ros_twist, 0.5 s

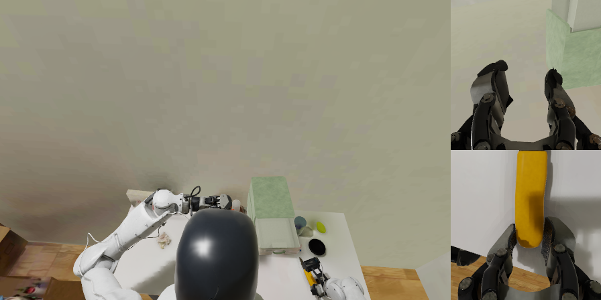R 228 -433 12, 28 13 -95, 41 -91 0, 32. L 395 -23 387, 9 -99 -13, 10 14 -99, 42. Camera -76 -33 1198, 69 4 -72, 6 -100 1

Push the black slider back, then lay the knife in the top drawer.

right_twist: {linear: {x: 0.015, y: 0.005, z: 0.078}, angular: {x: 0.00, y: 0.00, z: 0.00}}
right_gripper: {position: 0.000}
left_twist: {linear: {x: 0.000, y: 0.000, z: 0.000}, angular: {x: 0.00, y: 0.00, z: 0.00}}
left_gripper: {position: 0.042}
